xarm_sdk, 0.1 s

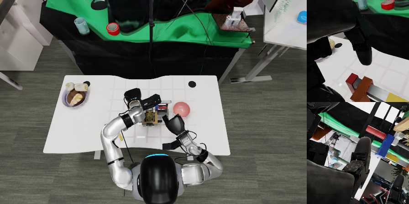R 277 -104 211, 56 -4 -83, 61 70 37, 58, tips -10 51 129, -3 121 127, -44 50 62. L 393 56 254, 4 -17 -98, -100 5 -5, 56, tips -17 -52 128, -18 -120 126, -52 -47 58. Camera 1 3 1077, 42 -2 -91, -8 -100 -2
right.set_servo_cartesian([277.1, -104.1, 210.5, 155.7, 24.7, 128.3])
right.set_gripper_position(481)
right.move_thumb(-9.7, 51.4, 129.3)
right.move_index(-3.3, 121.0, 127.5)
right.move_middle(-43.8, 50.5, 62.1)
left.set_servo_cartesian([393.5, 56.0, 253.8, -177.2, -9.9, -93.6])
left.set_gripper_position(472)
left.move_thumb(-17.0, -52.4, 127.5)
left.move_index(-18.3, -120.3, 126.4)
left.move_middle(-51.6, -47.5, 58.4)

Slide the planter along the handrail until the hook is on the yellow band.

right.set_servo_cartesian([277.0, -104.2, 210.5, 155.7, 24.7, 128.4])
right.set_gripper_position(530)
right.move_thumb(-9.6, 52.2, 129.3)
right.move_index(-3.2, 120.5, 127.5)
left.set_servo_cartesian([393.4, 55.0, 248.6, -177.4, -9.9, -93.6])
left.set_gripper_position(524)
left.move_index(-18.1, -119.6, 126.3)
